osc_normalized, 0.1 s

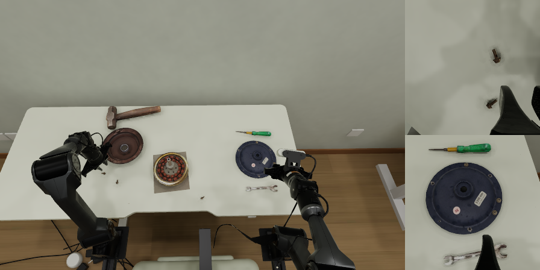R 245 -332 212, 62 -5 -78, -9 -100 -1, 57. L 294 408 83, -4 -1 -100, 88 -47 -3, 23. Camera -100 -20 1048, 50 -1 -87, 1 -100 1

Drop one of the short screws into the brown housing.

[0.000, 0.000, 0.000, 0.000, 0.000, 0.000, -0.16, 0.003, -0.002, -0.042, -0.003, -0.006, -0.001, 0.53]
